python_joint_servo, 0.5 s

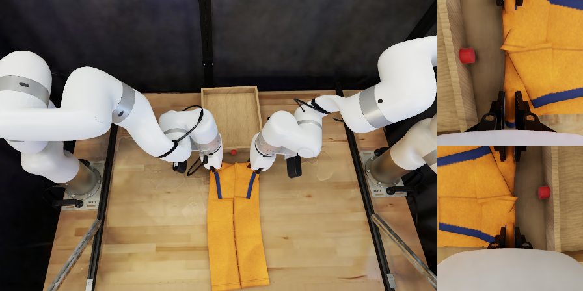R joints 26 12 -28 44 13 24 172, 33 -64 42, 1 17 -99, 100 -9 0, 12. L joints 9 12 -4 46 -3 24 194, 44 60 38, -2 -16 -99, -100 9 0, 12. Camera -327 70 964, 43 -2 -90, -4 -100 0
right.servo_j([0.458, 0.216, -0.486, 0.769, 0.220, 0.410, 2.999])
right.gripper.move(0.012)
left.servo_j([0.157, 0.212, -0.063, 0.794, -0.049, 0.413, 3.377])
left.gripper.move(0.012)

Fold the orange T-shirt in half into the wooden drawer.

right.servo_j([0.481, 0.130, -0.524, 0.775, 0.124, 0.481, 3.058])
right.gripper.move(0.000)
left.servo_j([0.159, 0.140, -0.062, 0.811, -0.051, 0.495, 3.371])
left.gripper.move(0.000)
